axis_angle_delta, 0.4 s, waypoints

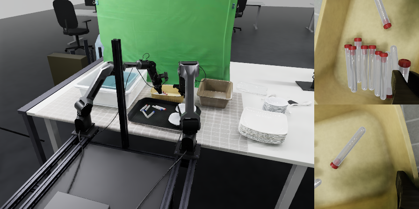R 446 -191 57, 33 -1 -94, -18 -98 -6, 8. L 439 -26 70, 21 -26 -94, -94 -32 -13, 11. Camera -906 -398 774, 83 24 -50, 28 -96 0

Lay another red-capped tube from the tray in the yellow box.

right position: 0.0 0.0 0.0; gripper: 0.2
left position: -0.7 -0.2 0.8; rotation: -0.04 -0.27 -0.96 2.9; gripper: 2.1
